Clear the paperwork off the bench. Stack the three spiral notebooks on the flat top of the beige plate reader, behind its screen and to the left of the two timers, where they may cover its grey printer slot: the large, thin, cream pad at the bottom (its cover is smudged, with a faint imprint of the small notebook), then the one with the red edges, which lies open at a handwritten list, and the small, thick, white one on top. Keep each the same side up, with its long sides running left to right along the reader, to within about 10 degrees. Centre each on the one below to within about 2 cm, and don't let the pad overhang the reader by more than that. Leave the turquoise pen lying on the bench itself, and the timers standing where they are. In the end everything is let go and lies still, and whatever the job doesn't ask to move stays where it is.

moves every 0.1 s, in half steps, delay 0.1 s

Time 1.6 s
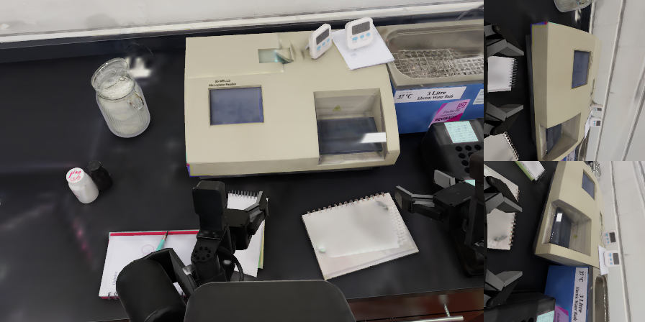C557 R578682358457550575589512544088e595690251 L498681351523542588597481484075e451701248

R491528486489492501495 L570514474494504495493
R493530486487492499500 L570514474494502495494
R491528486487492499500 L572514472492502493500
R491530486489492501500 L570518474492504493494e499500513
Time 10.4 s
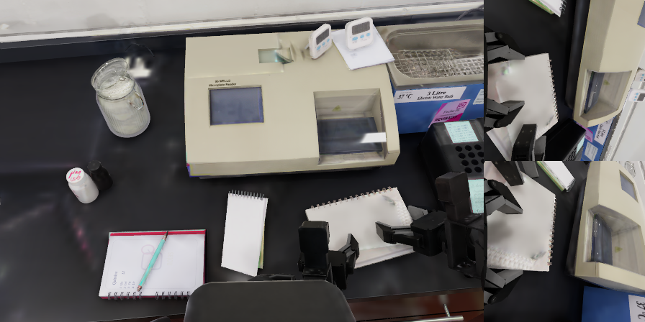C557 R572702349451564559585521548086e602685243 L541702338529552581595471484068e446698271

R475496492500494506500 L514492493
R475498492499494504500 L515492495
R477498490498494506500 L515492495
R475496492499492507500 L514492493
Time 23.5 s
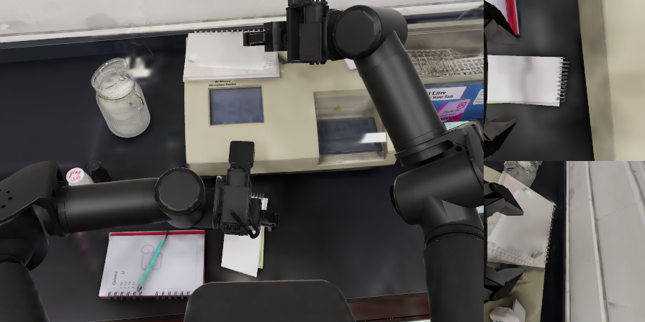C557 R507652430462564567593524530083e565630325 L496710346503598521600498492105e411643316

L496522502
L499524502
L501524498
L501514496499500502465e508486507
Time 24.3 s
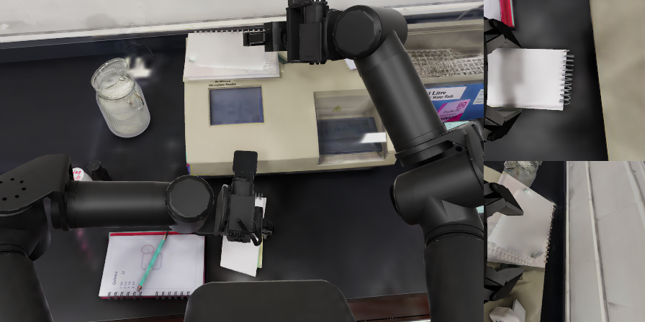C557 R507652430462564567593524530083e565630325 L495714346502598521600500492086e413640318

L500500500500500500485
L500492500
L500484500
L502478501
L500476503e502466507
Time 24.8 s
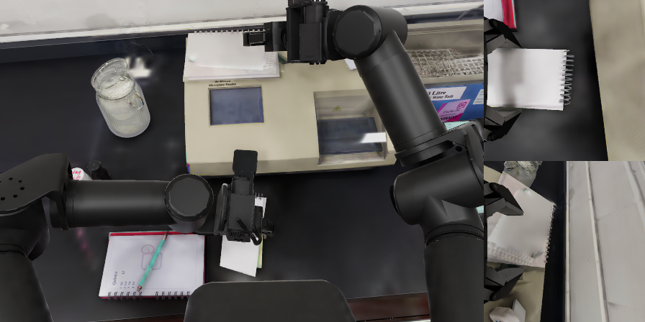C557 R507652430462564567593524530083e565630325 L495712346502598520600500492086e413639318

L500484503e502468507
L500492506
hold
hold
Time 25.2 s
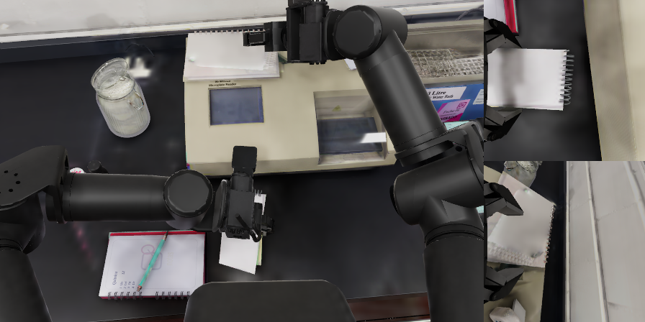C557 R507652430462564567593524530083e565630325 L495711346501598520600500492086e413635319

hold
L510498501500510500490
L517498502500520500490
L521498503500528500490
L522500506502534501490
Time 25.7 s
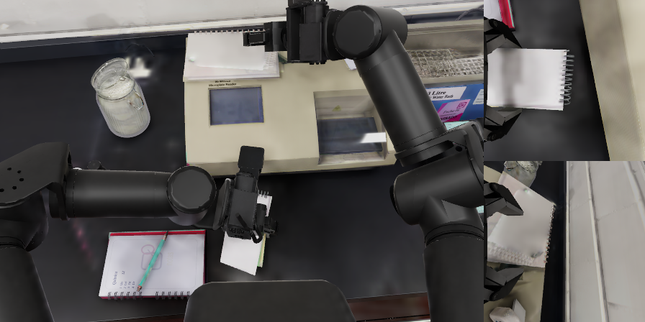C557 R507652430462564567593524530083e565630325 L498710346505598519598500479086e415634320

L523500507503534500490
L526498507502534501490
L524498505500534500490e531480513
L524498505500534500490
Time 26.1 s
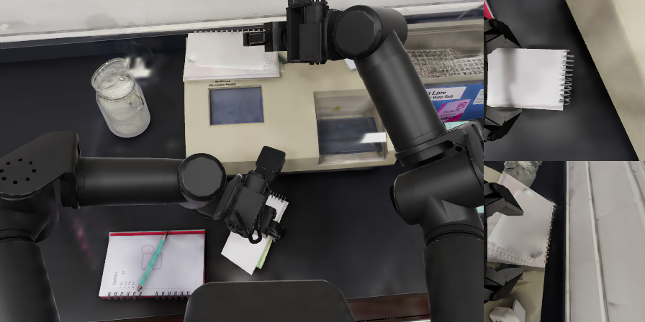C557 R507652430462564567593524530083e565630325 L504710346510598518589499454086e421631322

L519500509502534501490
L520500507502534501490
L519500506502534501490
L517500504502536501490
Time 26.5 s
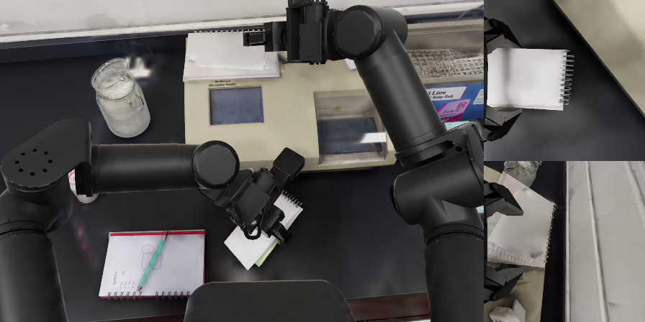C557 R507652430462564567593524530083e565630325 L508711347514598515574500433086e427628324

L514498505500534500490
L514498505500534500490
L514498505502534501490e522506506
L514498502502534501490e520510504
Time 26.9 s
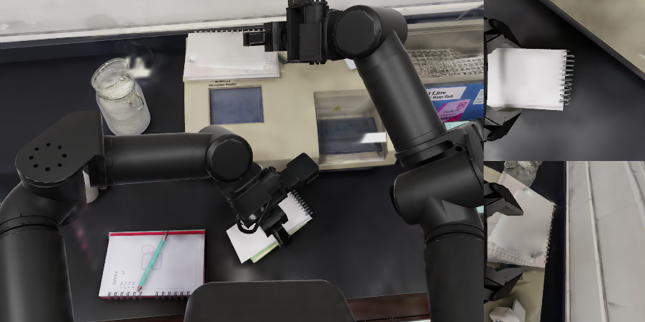C557 R507652430462564567593524530083e565630325 L511711348517598512554501416086e432626326

L514500499498534499490
L511502499498534499490
L510502501500532500490
L510502498500532500490
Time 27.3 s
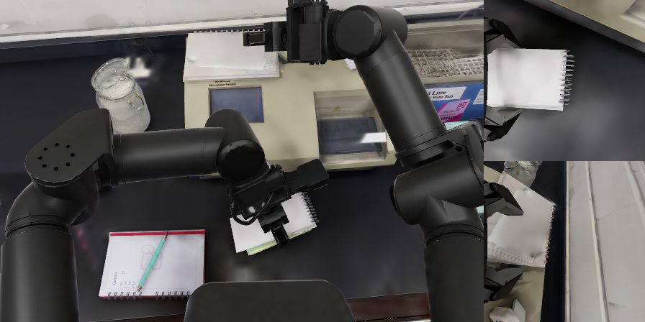C557 R507652430462564567593524530083e565630325 L513711348519598507532500405086e435627326

L510504498500530500490
L507504501500528500490
L504510498500518500490
L500512500502508501490
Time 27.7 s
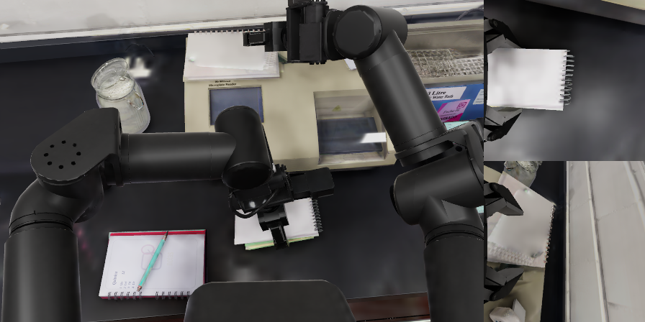C557 R507652430462564567593524530083e565630325 L515712348521598503514500401086e437626327

L498516499502506501490
L501510498500504500521
L500506497500500500521
L501502498500500500517
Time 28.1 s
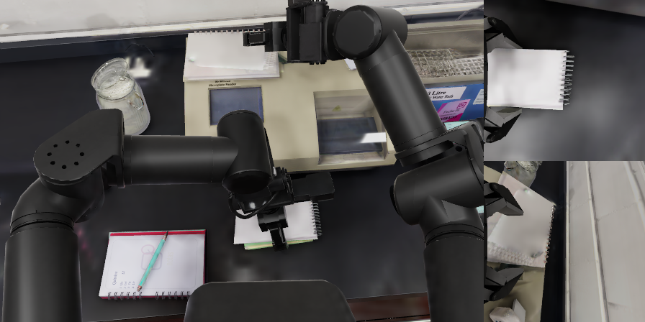C557 R507652430462564567593524530083e565630325 L515714348521598503511501401101e437626327

L500502497500500500506
hold
hold
hold
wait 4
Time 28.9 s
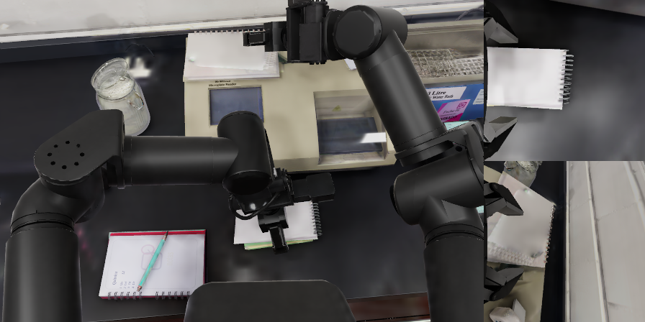C557 R507652430462564567593524530083e565630325 L515714348521598503511501401106e437625326

L500480500
L500458500
L490436502501494498500
L477426499503488497500
L457446494504480495487
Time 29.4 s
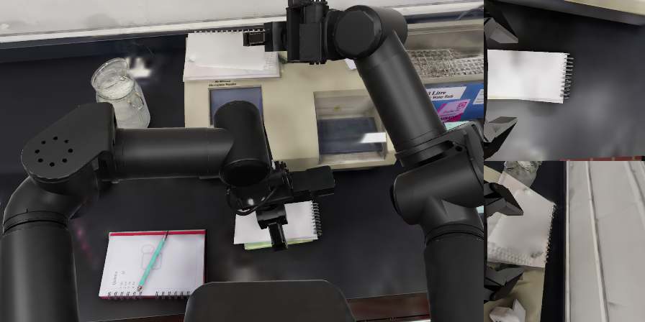C557 R507652430462564567593524530083e565630325 L512704346521598503516500401106e432622326

L442468487505472494487
L454488489502480494490
L457492486502480494487
L445490481502472494490
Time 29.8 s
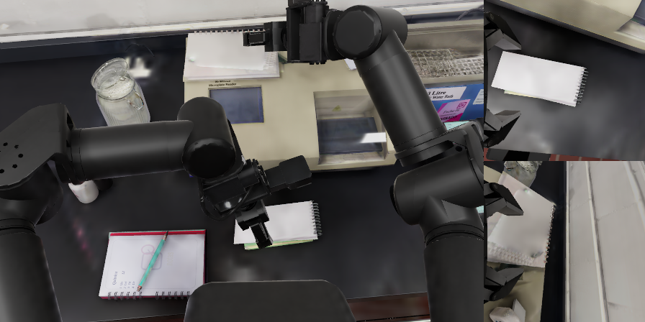C557 R507652430462564567593524530083e565630325 L503699344524597510532502405091e420621322

L451496486501478496493
L451496486502480494488
L442492481504472493489
L449496485501478496492
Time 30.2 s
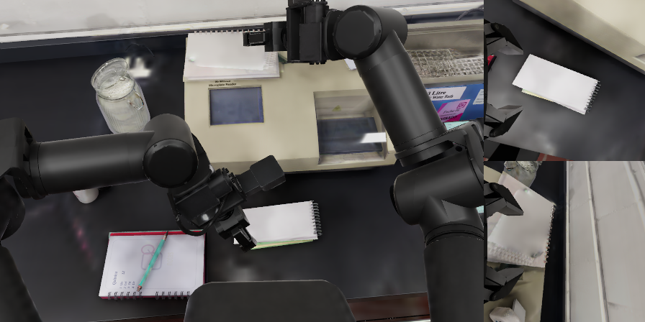C557 R507652430462564567593524530083e565630325 L491697341525595517550502413076e407622315

L452496482501478496488
L442492481502472494490
L451494484501478496493
L452494485502478494488
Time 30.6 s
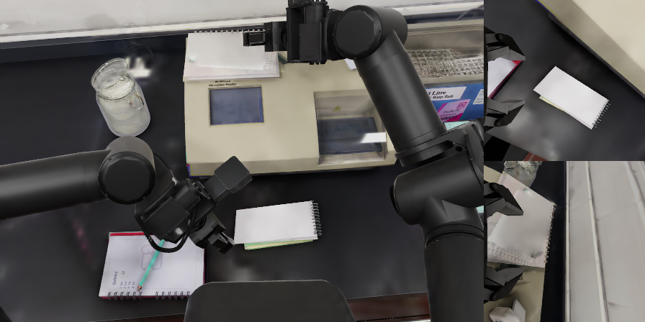C557 R507652430462564567593524530083e565630325 L481696338525594522563501423064e394624305

L442492481504472493489
L451496484501478496493
L452498482501480496489
L439496482504474495490e451520423
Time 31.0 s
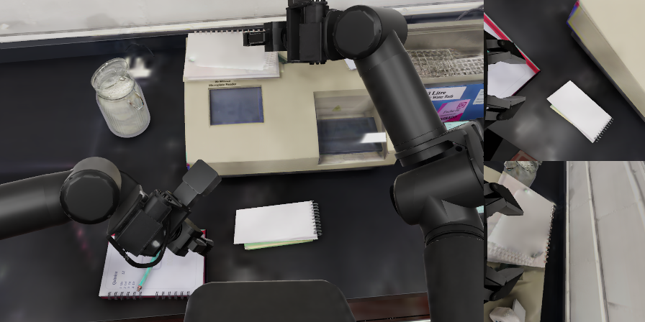C557 R507652430462564567593524530083e565630325 L470694335525593529575500434052e384626293

L445498481503476497493e458518429
L453500483501480496495
L454502486502482494500
L455502487502484494500
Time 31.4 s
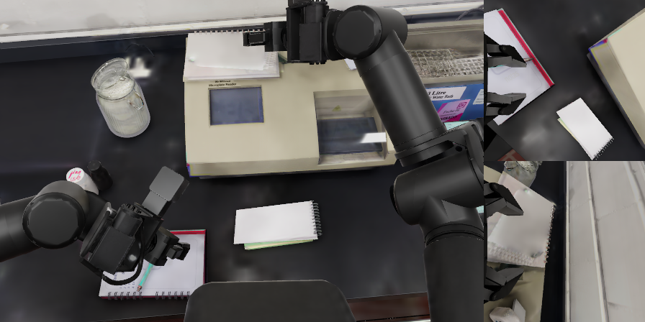C557 R507652430462564567593524530083e565630325 L459694332522591534585499447043e377628280

L466502487501486496500
L474502490501490498500
L480502493501492498500
L483502496500494497500
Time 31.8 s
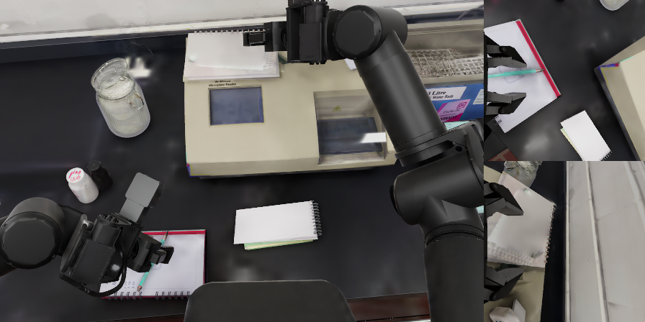C557 R507652430462564567593524530083e565630325 L453695330521591537589499454042e373628270

L486502495500494497500
L486504495
L487504494500496500500
L487502494500494500500
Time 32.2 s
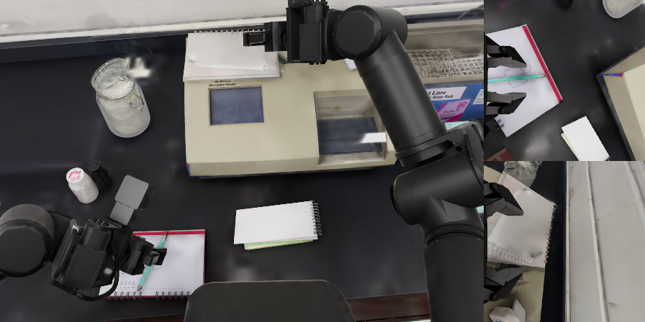C557 R507652430462564567593524530083e565630325 L450695329520590538590498457042e372628266

L490502496
L496502499
hold
hold
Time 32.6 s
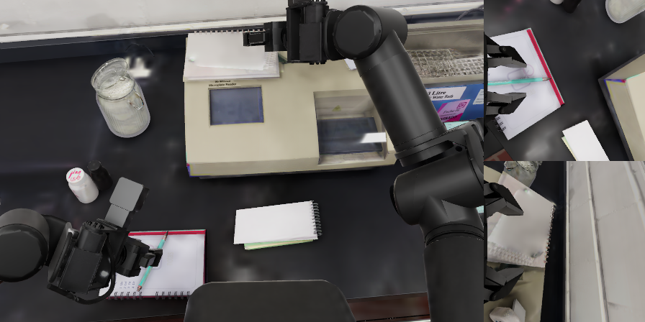C557 R507652430462564567593524530083e565630325 L448695328519590538591498459042e372628265

hold
L501514498497494500500
L503528497495486503500
L504540495495484506500
L504544495495486506500
L504536495495494503500
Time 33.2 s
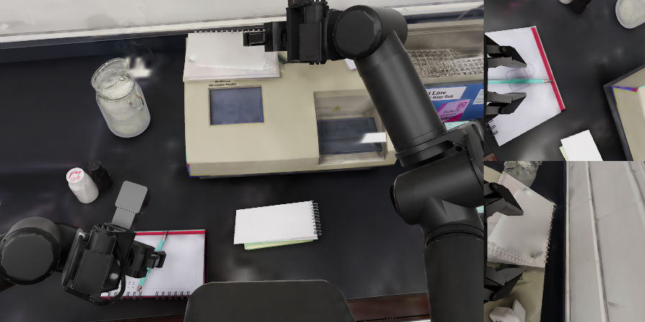C557 R507652430462564567593524530083e565630325 L449702328512592538595500469042e373630268

L503528497
L500514500500498500463
L501506498500498500463
L500500500500500500475
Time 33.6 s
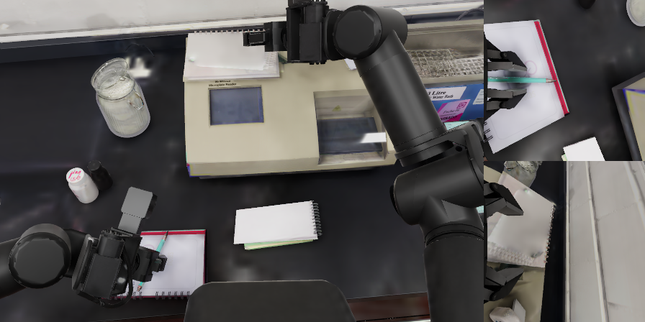C557 R507652430462564567593524530083e565630325 L449705328512592537595500470011e373631269

L500500500500500500494
hold
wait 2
L500484500
L500470500
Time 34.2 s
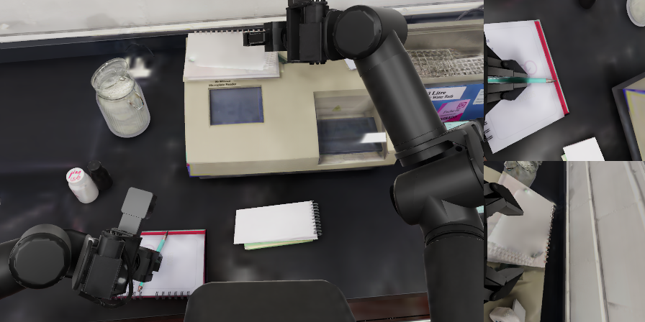C557 R507652430462564567593524530083e565630325 L449705327512593536595499470010e373630269

L499460504
L499460504
L499474504
L498488506
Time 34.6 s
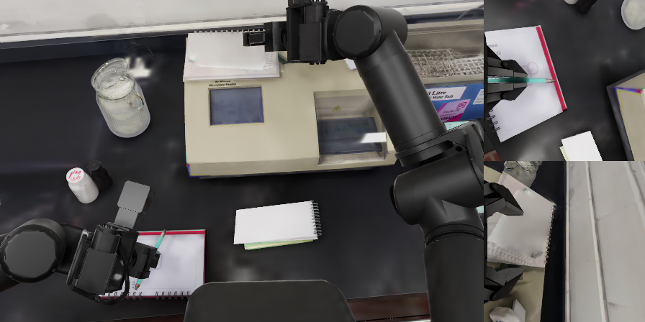C557 R507652430462564567593524530083e565630325 L449698327512592536595499470010e373629268

L497496503
L500498503
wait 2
L494500522
L490500542503500500491
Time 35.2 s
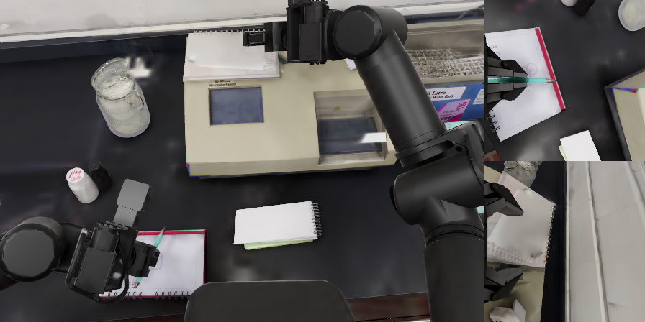C557 R507652430462564567593524530083e565630325 L449698329512592537595500470010e373629269

L487500560507500498491
L485500569507500498491
L485502572507500498491
L485500572507500498491
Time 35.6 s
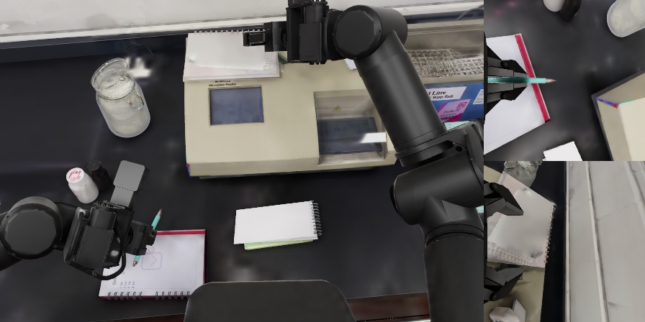C557 R507652430462564567593524530083e565630325 L446699342513590541595500470010e374629274

L484502571506500500491
L484500573507500498491
L491500550
L489504549504500498491
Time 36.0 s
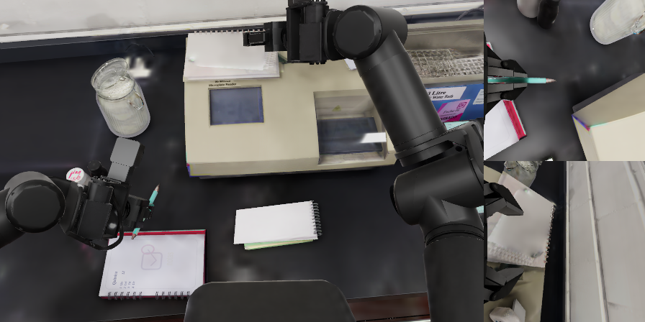C557 R507652430462564567593524530083e565630325 L443699355514589544596500470010e376629279

L488506559504502498491
L484508561506500500491
L493506539e508512515
L497518519e505516510
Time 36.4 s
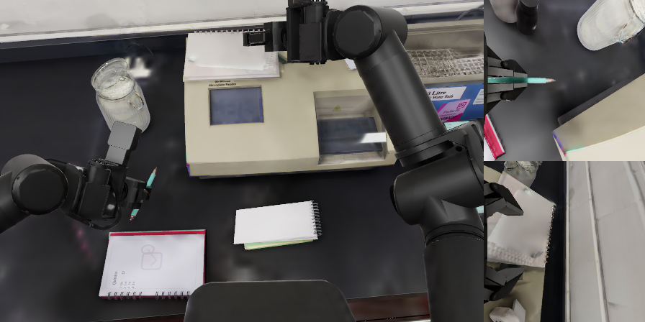C557 R507652430462564567593524530083e565630325 L440700366515587548595500470010e378630283

L499532510
L499534507
L500528506
L500520503
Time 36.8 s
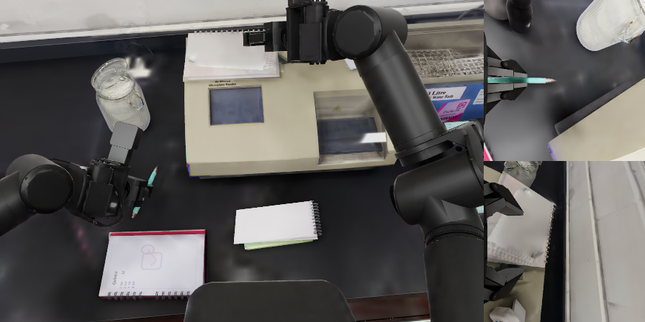C557 R507652430462564567593524530083e565630325 L440705368515587548595500470010e379632285

L500518500
L501518498
L503520497
L503520497
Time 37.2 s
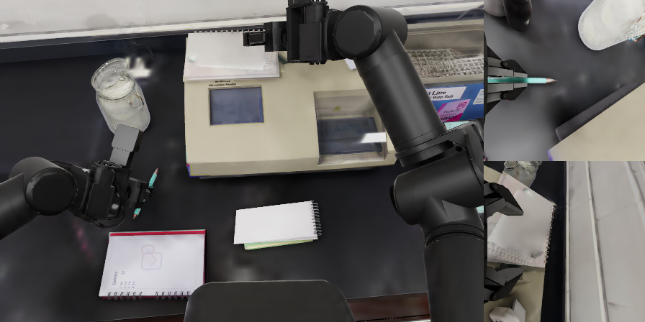C557 R507652430462564567593524530083e565630325 L440708369515587548595500470010e379633285

L503518497
L501512498501500498527
L501506498501500498527
L501504496498500499521
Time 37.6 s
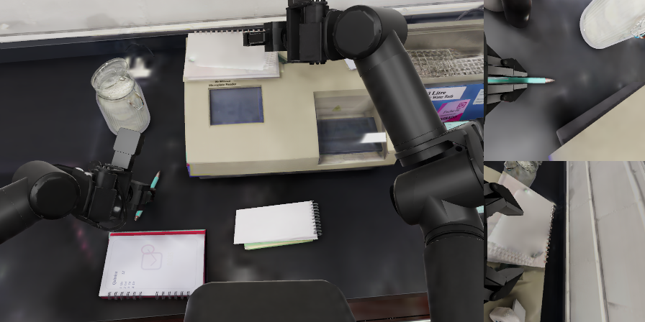C557 R507652430462564567593524530083e565630325 L440709369515586548595500470030e379633286

L501504496497500500506
L500504497
hold
hold
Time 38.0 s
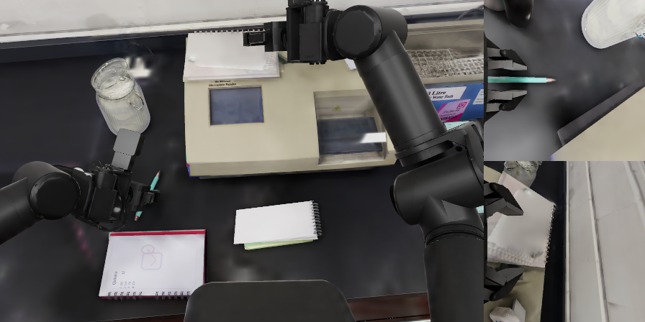C557 R507652430462564567593524530083e566632325 L440710368515587547595500470035e379633286

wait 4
R495500482 L500492500
R491500465502500501500 L500482500
R484502446503496505514 L500470503
R481504433503496505500 L500464503
R481506436503496503496 L500466503
